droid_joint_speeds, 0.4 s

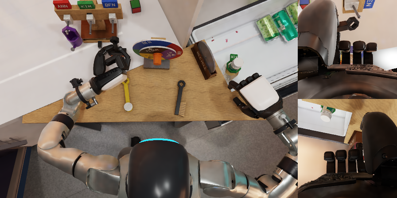R joints 19 -59 -45 10 -26 -68 14, 244 -257 78, 16 57 -81, 73 48 49, 36, tips -65 74 187, -70 128 192, -56 85 122, -74 95 116, -93 101 109. L joints -37 70 -67 15 100 51 47, 396 133 111, 97 -22 -6, 22 97 -5, 14, tips -24 -78 193, -25 -114 197, -29 -83 134, -49 -87 131, -70 -93 128. Camera 81 27 878, 18 0 -98, -1 -100 0

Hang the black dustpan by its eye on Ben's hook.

[0.00, 0.00, 0.00, 0.00, 0.00, 0.00, 0.00, 0.64, 0.000, 0.000, 0.000, 0.000, 0.000, 0.000, 0.000, 0.000, 0.000, 0.000, 0.000, 0.000, 0.000, 0.000, 0.000, -0.02, 0.01, -0.03, 0.01, -0.02, 0.02, 0.01, 1.00, 0.000, 0.000, 0.000, 0.000, 0.000, 0.000, 0.000, 0.000, 0.000, 0.000, 0.000, 0.000, 0.000, 0.000, 0.000]
